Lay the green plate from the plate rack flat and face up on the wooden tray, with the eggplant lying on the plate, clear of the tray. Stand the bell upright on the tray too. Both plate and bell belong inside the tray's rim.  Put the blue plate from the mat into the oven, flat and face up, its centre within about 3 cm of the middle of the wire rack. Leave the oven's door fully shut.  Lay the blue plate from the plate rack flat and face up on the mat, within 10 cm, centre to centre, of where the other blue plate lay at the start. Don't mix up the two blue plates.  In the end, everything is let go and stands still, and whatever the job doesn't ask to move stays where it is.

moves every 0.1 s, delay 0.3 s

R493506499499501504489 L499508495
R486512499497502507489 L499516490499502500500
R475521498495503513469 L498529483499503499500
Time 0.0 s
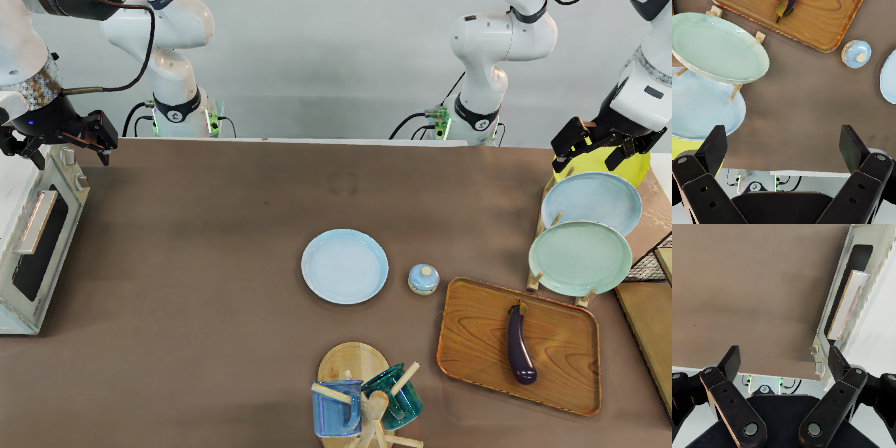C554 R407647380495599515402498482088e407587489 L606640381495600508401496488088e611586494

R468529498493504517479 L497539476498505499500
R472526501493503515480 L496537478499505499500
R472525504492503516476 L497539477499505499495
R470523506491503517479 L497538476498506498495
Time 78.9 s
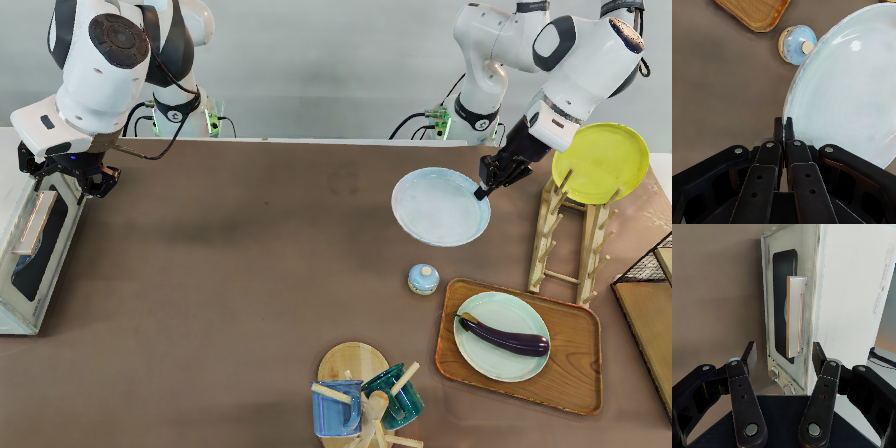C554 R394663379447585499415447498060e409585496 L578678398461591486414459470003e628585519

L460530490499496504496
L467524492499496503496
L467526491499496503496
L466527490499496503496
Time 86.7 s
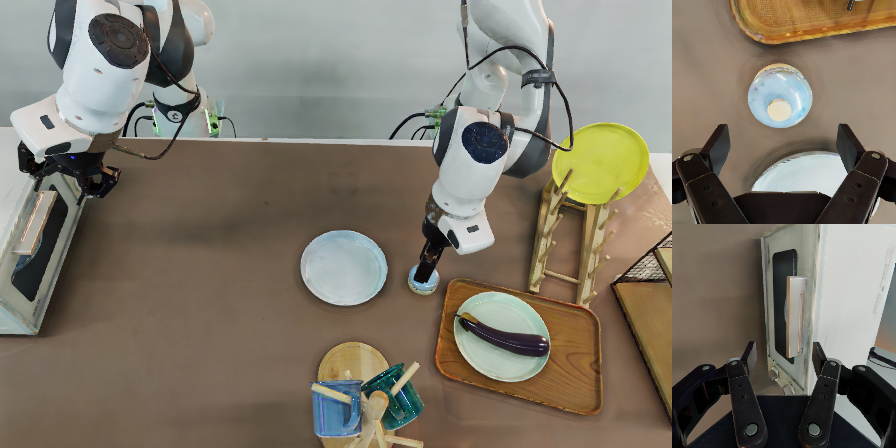C554 R394663379447585499415447498060e409585496 L557709377495600500459497409084e589594482

L508497498501500495500
L504499498500500497500
L502500499
hold
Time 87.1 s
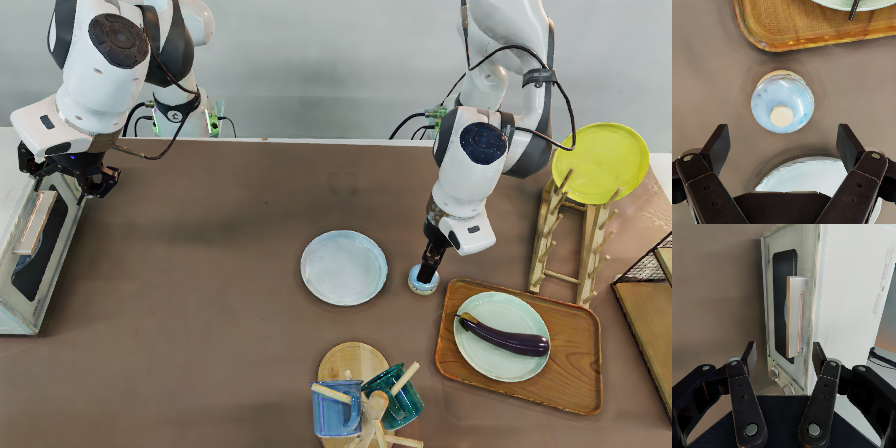C554 R394663379447585499415447498060e409585496 L559709377498600500459499409084e589594482

hold
hold
hold
hold
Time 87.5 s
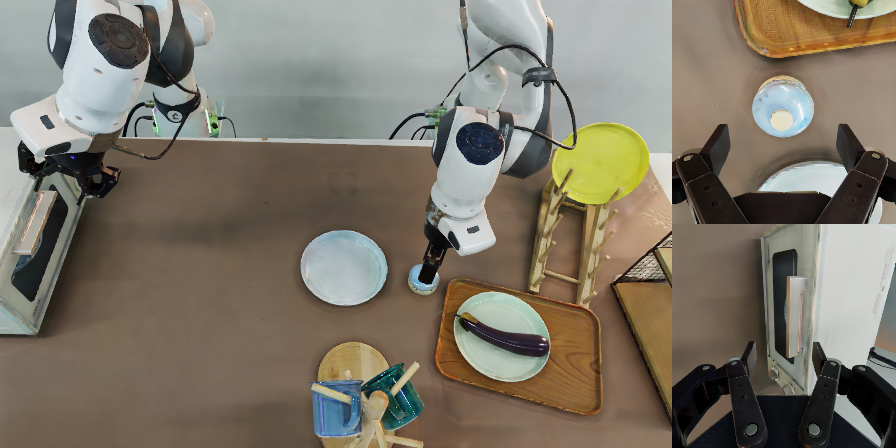C554 R394663379447585499415447498060e409585496 L559709376500600500459500409084e588594482

L500507500
L500514500
L500522500
L499529500
L498532499
L496533500
L495531500500500504500
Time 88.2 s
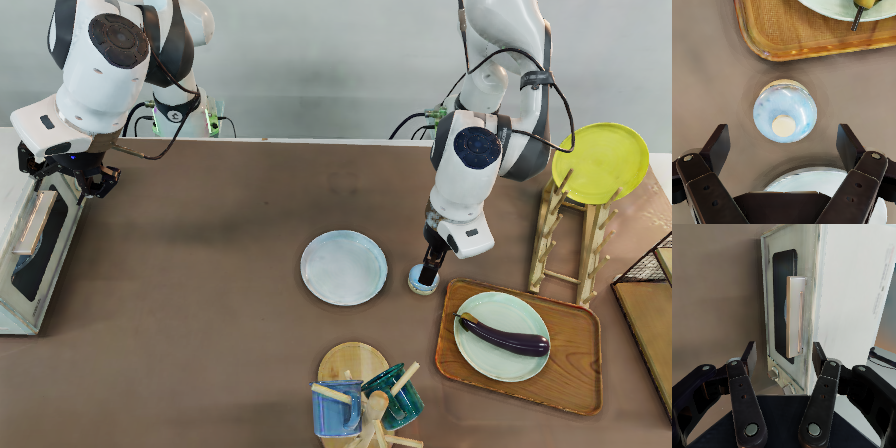C554 R394663379447585499415447498060e409585496 L560711376502600501459501409084e587595481

L494528500500500505500
L495524500500500505500
L495521500499500505500
L495514500499501505500
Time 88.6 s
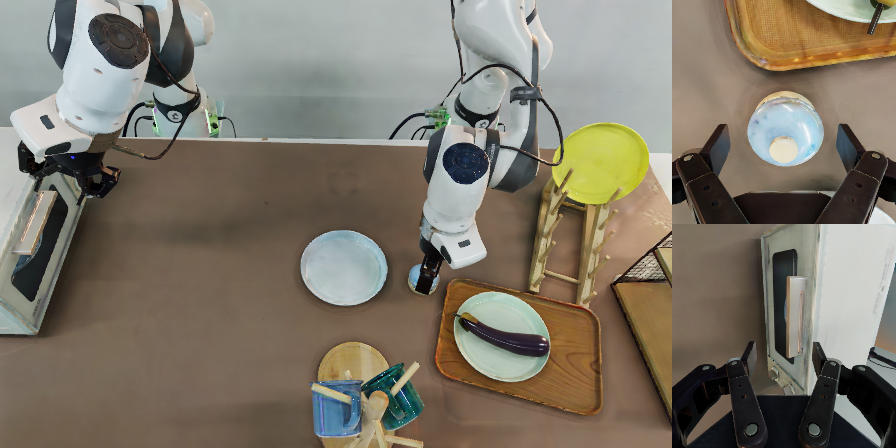C554 R394663379447585499415447498060e409585496 L561720376505600501460502409084e583598478

L495509500499501506500
L495505501500501506500
L496504501500500506500
L496504501500500506460
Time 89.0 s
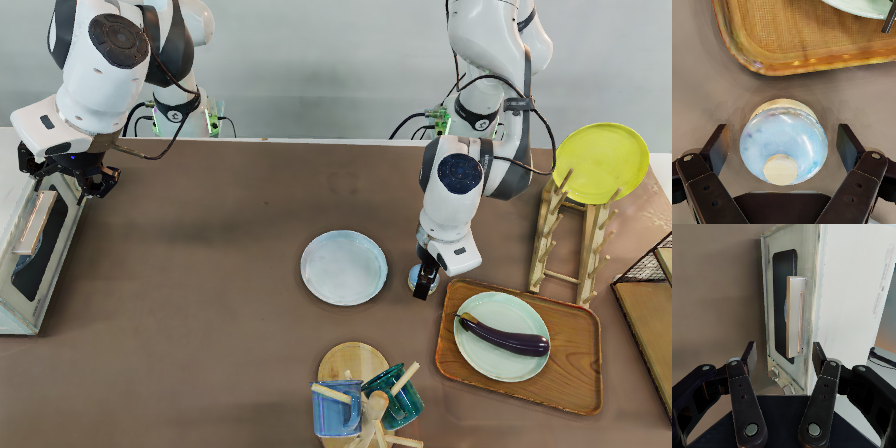C554 R394663379447585499415447498060e409585496 L560725376505600500460502408084e581599476

L495504501500500506460
L496503501500500505460
L498502502500500503460
L498502502499500502460
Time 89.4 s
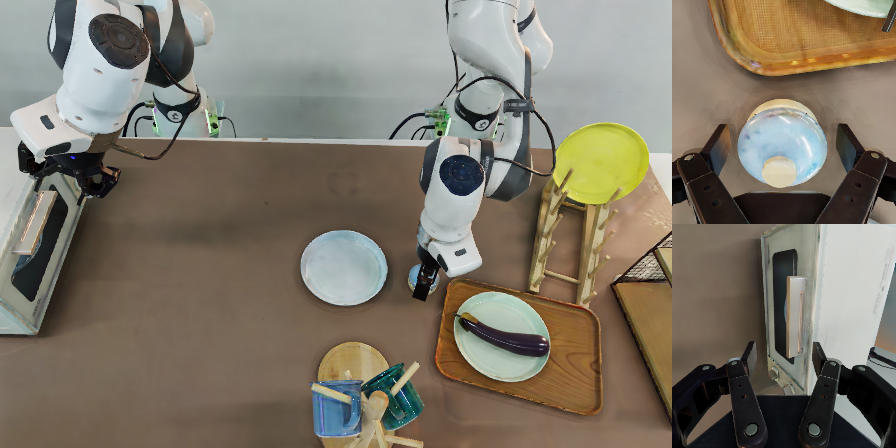C554 R394663379447585499415447498060e409585496 L560725376503600500460502409075e581600476

L498502502499501501460
L498502502499500501460
L498502502
L498502502
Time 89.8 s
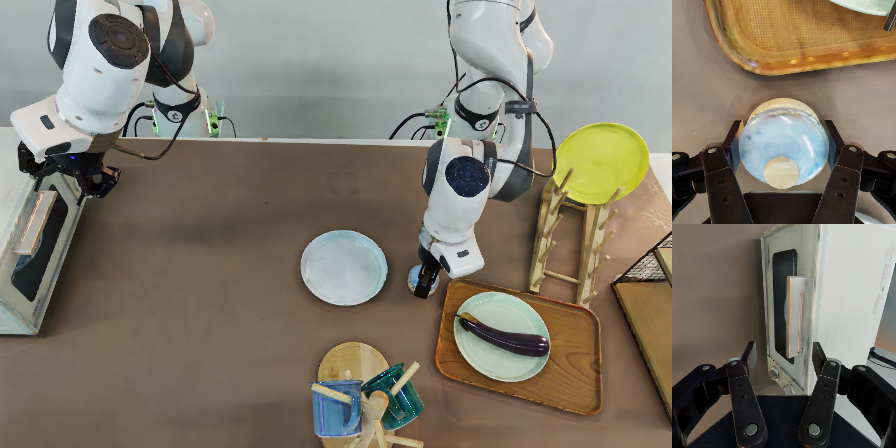C554 R394663379447585499415447498060e409585496 L560725376501600501460501408064e582600476

L498502502
L498502502
L498493502
L498485502
L498470502
L498456503
L499456503
L502462506
L505474507
L505483507502500497490
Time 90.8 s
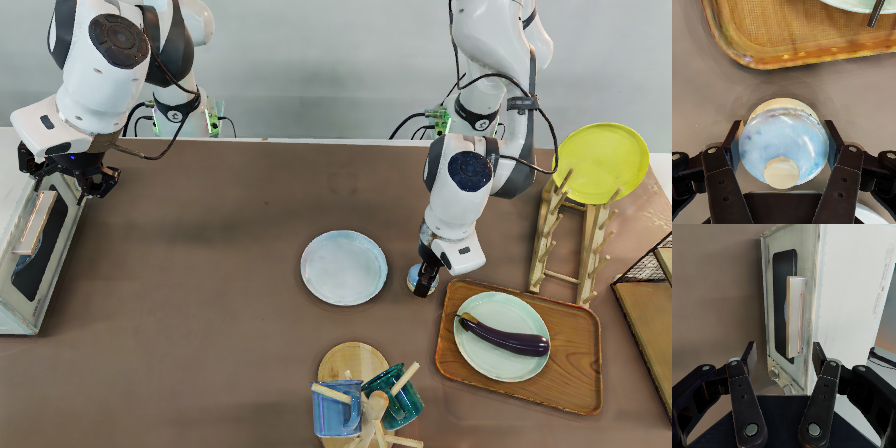C554 R394663379447585499415447498060e409585496 L559721375499600499459499409064e583598477

L506489507502500496490
L506490506502500496490
L505490505501500496490
L505490505501500496490
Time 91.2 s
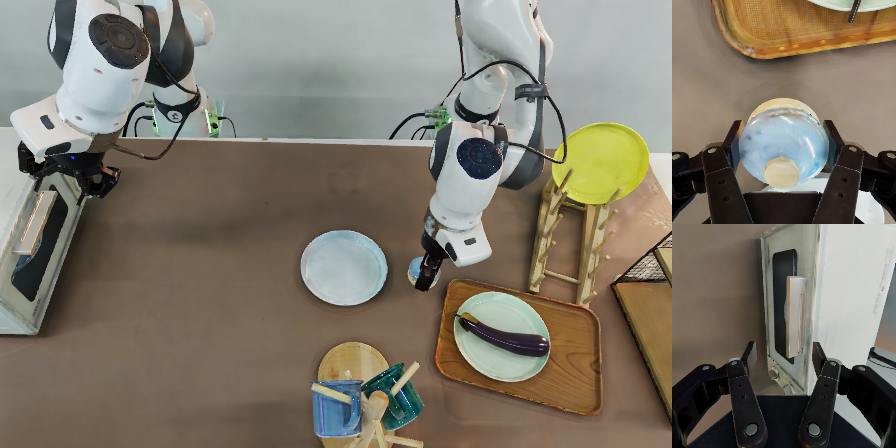C554 R394663379447585499415447498060e409585496 L558716375497600499459498409064e586596479

L504490504501499497490
L502491503
L501494502
L501497501
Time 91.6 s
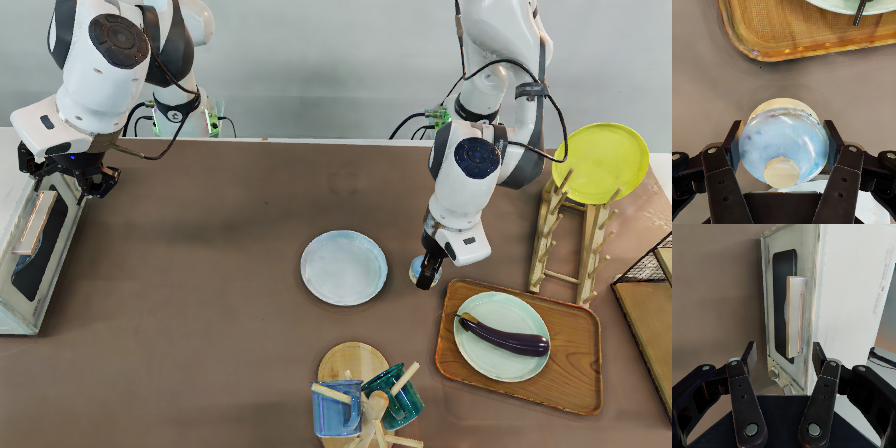C554 R394663379447585499415447498060e409585496 L559715375499600500459500409064e586596479

hold
hold
L500502500
L500502500
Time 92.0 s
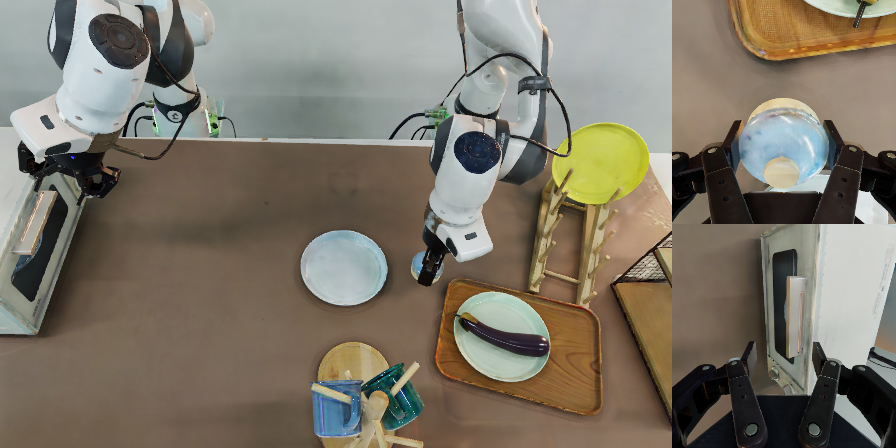C554 R394663379447585499415447498060e409585496 L559713376500600500460500409064e587595480

L500502500
L500502500
L500502500
L500502500
L500502500
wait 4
L507498494
L515494490
L527489483499498500490
L537484477
L543481473500499500490
L533484479
L532485478501500500490
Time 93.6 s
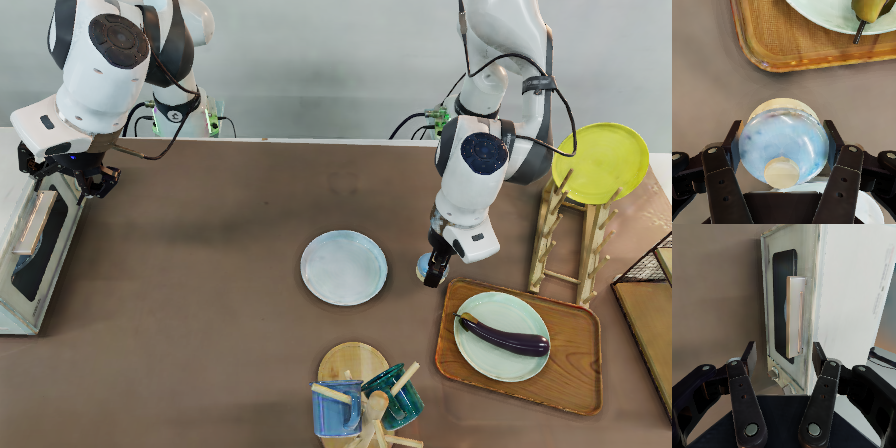C554 R394663379447585499415447498060e409585496 L563712374500600500462500408064e588595480

L531486477
L536486474501500500490
L529490477
L531493475501500500490
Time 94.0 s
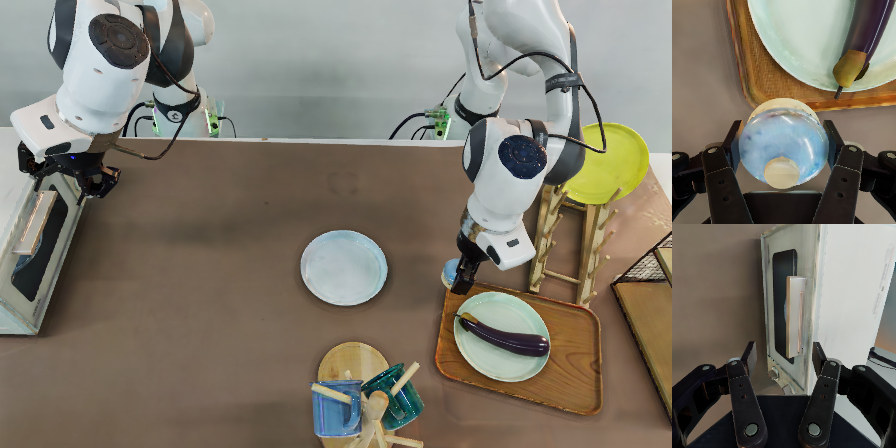C554 R394663379447585499415447498060e409585496 L574707369500600500464500407064e590595478

L532495473501500500490
L536495470501499500490
L528497474
L529498472
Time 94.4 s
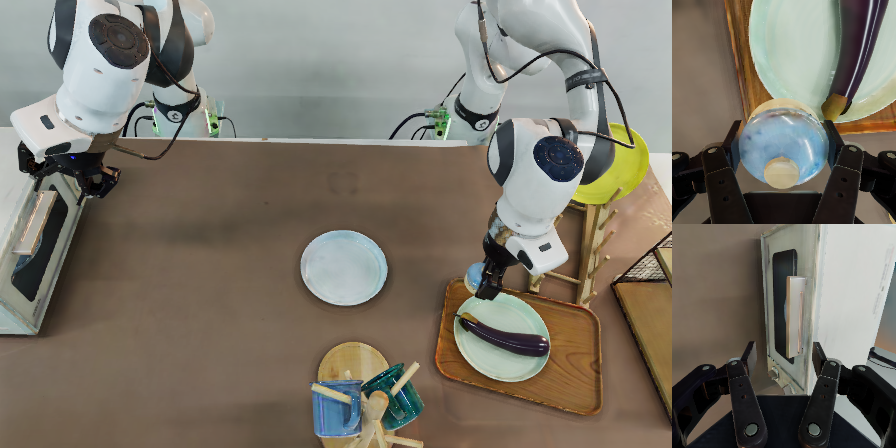C554 R394663379447585499415447498060e409585496 L584703364500600500466500406064e592595476

L529499471501500502490
L533500468
L526501472
L528502471500500503490
